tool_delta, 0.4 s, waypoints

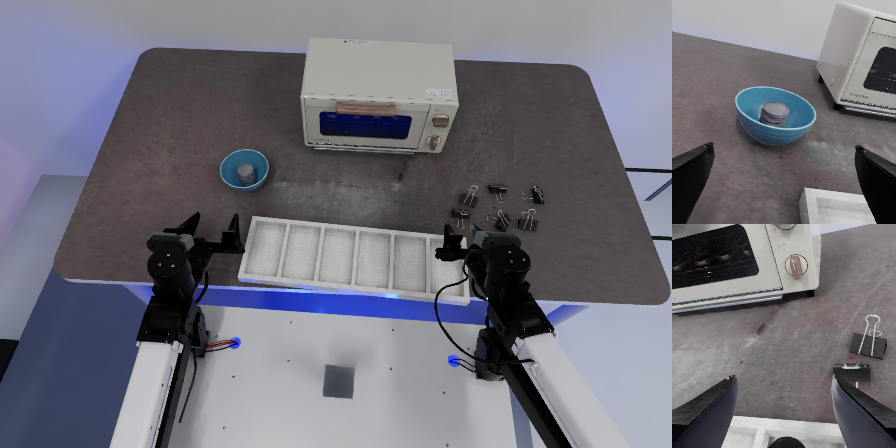R 275 743 410, -18 32 93, 96 25 10, 59. L -240 738 426, 20 17 96, 96 -21 -16, 88. Camera 857, 1 87 49, 100 -2 0

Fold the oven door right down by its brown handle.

R587406598484472494499
